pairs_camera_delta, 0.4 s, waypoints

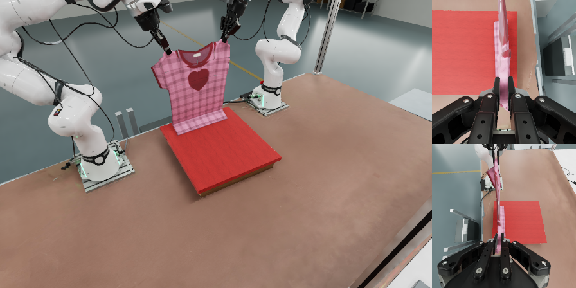R -198 -381 1031, 39 57 72, 45 57 -69, 12. L 35 -474 1137, -39 81 43, -47 -58 66, 12. Camera 878, 0 -76 -65

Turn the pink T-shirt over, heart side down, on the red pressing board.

R: position x=-14 y=-73 z=-11 rotation rx=+1.0 ry=-0.8 rz=-1.0 grip=-12 | L: position x=-9 y=-62 z=-23 rotation rx=-0.4 ry=+0.6 rz=+0.3 grip=-12
